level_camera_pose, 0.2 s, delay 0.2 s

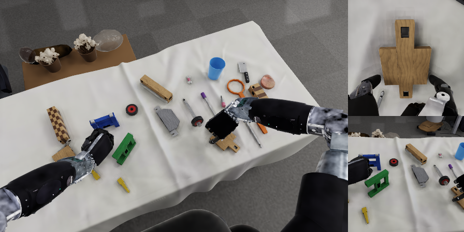R 169 753 309, -14 98 11, -70 -2 -72, 81, tips 29 -12 145, 18 89 141, 2 26 75, -14 30 76, -32 34 79. L -257 717 289, -30 50 81, 93 -1 36, 25, tips -16 24 140, -5 73 136, 6 33 70, 22 35 69, 39 39 69. Camera 764, 1 89 45, 100 -1 0
R542688327486598511430498428081t500500500i500500500m500500500r500500500l500500500 L436679322470550581593499536025t500500500i500500500m500500500r500500500l500500500

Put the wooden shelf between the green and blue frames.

R542688327486598511430498428071i500498500 L436679322469550581593499536031i500499500
